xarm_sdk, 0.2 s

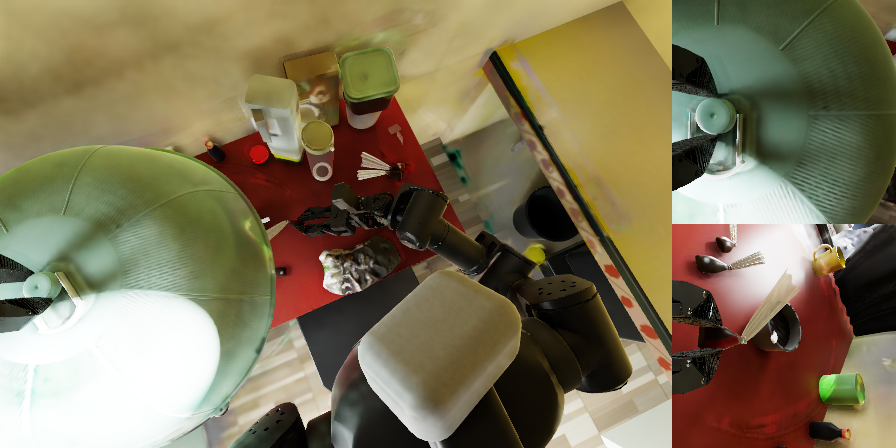R 404 91 89, 33 79 -51, 85 -48 -20, 20. L 354 420 547, 1 -3 -100, -95 -31 0, 37. Camera 207 68 958, 18 -8 -98, -40 -92 0
right.set_servo_cartesian([404.0, 91.0, 88.5, -159.0, -56.9, 42.9])
right.set_gripper_position(181)
left.set_servo_cartesian([354.4, 420.4, 546.6, 179.9, -1.9, -72.0])
left.set_gripper_position(342)

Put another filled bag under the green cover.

right.set_servo_cartesian([387.1, 166.7, 99.5, -168.0, -56.3, 61.4])
right.set_gripper_position(0)
left.set_servo_cartesian([354.4, 420.4, 546.5, 179.9, -1.9, -72.1])
left.set_gripper_position(0)
